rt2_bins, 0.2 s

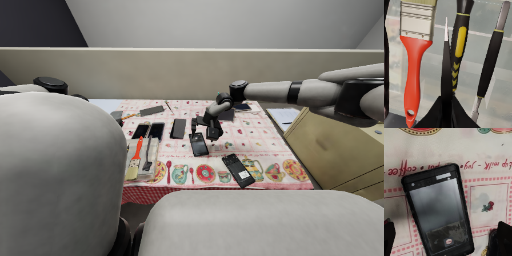R 429 12 84, -18 25 -95, 2 97 25, 89. L 371 351 114, -12 -24 -96, -23 95 -21, 8. Base. Camera 63 61 508, 71 0 -70, 0 -100 0

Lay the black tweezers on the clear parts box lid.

0 132 129 126 119 119 136 1 126 139 123 137 123 120 255 128 128 128
